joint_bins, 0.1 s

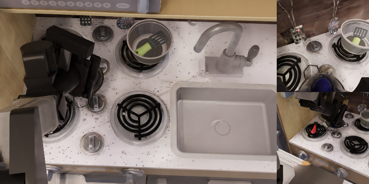R joints 10 112 51 22 27 20, 449 15 33, 76 -32 -56, -39 -92 0, 49. Camera 70 -128 798, 41 2 -91, 5 -100 0

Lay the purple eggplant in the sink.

128 128 128 128 128 128 174
